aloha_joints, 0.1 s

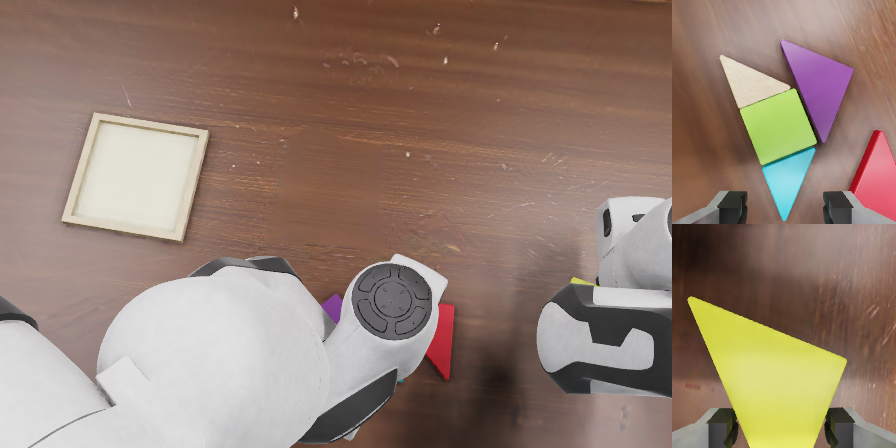R joints -34 21 17 -146 -23 166 -49, 431 -322 55, 1 0 -100, 99 13 1, 49. L joints -36 20 -3 -148 5 168 -67, 335 -61 53, 1 -1 -100, 93 -37 1, 43. Camera 149 -34 1020, 34 4 -94, 12 -99 0
[-0.630, 0.341, -0.053, -2.583, 0.083, 2.935, -1.166, 0.55, -0.598, 0.367, 0.292, -2.549, -0.404, 2.891, -0.848, 0.63]

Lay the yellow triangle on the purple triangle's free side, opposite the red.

[-0.568, 0.266, -0.051, -2.682, 0.069, 2.947, -1.116, 0.61, -0.535, 0.326, 0.327, -2.586, -0.390, 2.875, -0.772, 0.57]
